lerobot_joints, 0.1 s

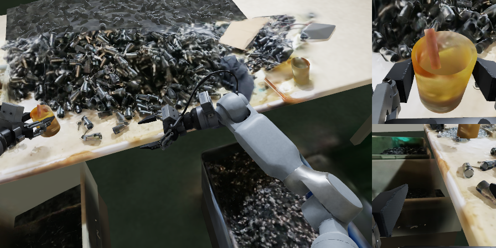R joints -11 53 -14 66 40 -6 -67, 605 -43 84, 16 95 -25, 99 -15 3, 91. L joints -12 -36 42 -80 -71 28 11, 737 225 127, 75 -47 -47, -55 -84 -4, 61. Camera 102 -29 768, 58 -19 -79, -31 -95 0
{"right_j1.pos": -10.6, "right_j2.pos": 53.3, "right_j3.pos": -14.1, "right_j4.pos": 66.4, "right_j5.pos": 39.5, "right_j6.pos": -6.4, "right_j7.pos": -67.3, "right_grip.pos": 93, "left_j1.pos": -12.5, "left_j2.pos": -35.7, "left_j3.pos": 42.3, "left_j4.pos": -80.4, "left_j5.pos": -70.8, "left_j6.pos": 28.1, "left_j7.pos": 11.1, "left_grip.pos": 62}

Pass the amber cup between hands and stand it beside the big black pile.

{"right_j1.pos": -10.5, "right_j2.pos": 53.2, "right_j3.pos": -14.2, "right_j4.pos": 66.4, "right_j5.pos": 39.6, "right_j6.pos": -6.4, "right_j7.pos": -67.2, "right_grip.pos": 94, "left_j1.pos": -11.5, "left_j2.pos": -36.7, "left_j3.pos": 41.2, "left_j4.pos": -79.2, "left_j5.pos": -72.9, "left_j6.pos": 28.8, "left_j7.pos": 4.0, "left_grip.pos": 19}
